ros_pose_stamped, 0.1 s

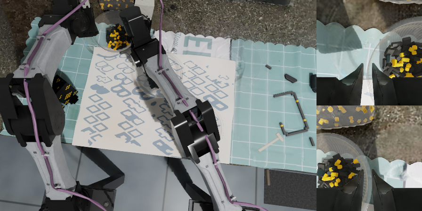R 598 133 60, 83 23 -51, 14 -97 -20, 12. L 574 284 56, 63 0 -77, 14 -98 12, 13. Camera 157 -1 771, 23 3 -97, 12 -99 0
right_pose: {position: {x: 0.5976, y: 0.1331, z: 0.0595}, orientation: {x: -0.868, y: -0.013, z: -0.480, w: 0.124}}
right_gripper: {position: 0.0122}
left_pose: {position: {x: 0.5739, y: 0.2841, z: 0.0562}, orientation: {x: 0.937, y: 0.088, z: 0.336, w: 0.032}}
left_gripper: {position: 0.0131}

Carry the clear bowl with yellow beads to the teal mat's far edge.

right_pose: {position: {x: 0.5974, y: 0.1331, z: 0.0644}, orientation: {x: -0.866, y: -0.015, z: -0.485, w: 0.124}}
right_gripper: {position: 0.0000}
left_pose: {position: {x: 0.5743, y: 0.2826, z: 0.0574}, orientation: {x: 0.938, y: 0.086, z: 0.334, w: 0.035}}
left_gripper: {position: 0.0000}
